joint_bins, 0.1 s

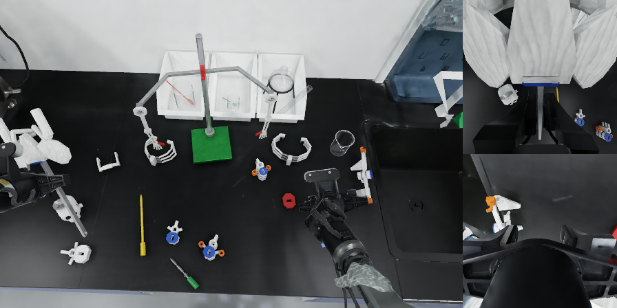R joints 16 112 -73 -48 44 42, 453 -278 77, 49 -40 -78, -1 89 -46, 54. L joints 19 95 -90 -18 61 11, 410 380 240, 57 -9 -82, 15 -97 21, 5. Camera 170 -13 839, 47 2 -88, 4 -100 0

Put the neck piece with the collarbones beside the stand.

124 132 121 127 130 124 143 128 128 128 128 128 128 0
